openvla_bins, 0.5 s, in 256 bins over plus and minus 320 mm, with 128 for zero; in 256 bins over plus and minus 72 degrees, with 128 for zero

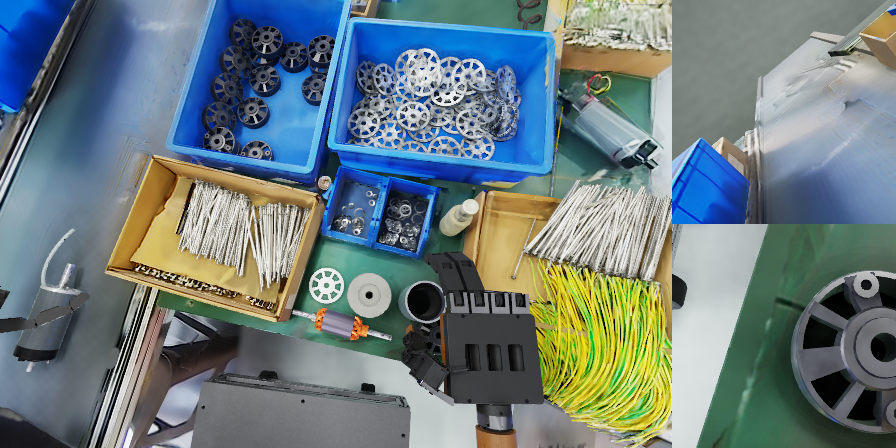R 166 154 627, -25 9 96, -59 77 -23, 111, tips -94 -60 160, -148 -175 145, -124 -197 143, -37 -91 43, -19 -109 35. L -589 62 637, 10 -81 58, 99 6 -10, 151, tips -94 46 167, -183 207 115, -160 232 111, -37 91 43, -18 109 36. Camera 766, -7 -23 -97

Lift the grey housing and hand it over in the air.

128 129 131 128 128 128 187 128 128 128 128 128 128 128 128 128 128 128 128 128 128 128 128 128 128 128 128 128 255 128 128 128 128 128 128 128 128 128 128 128 128 128 128 128
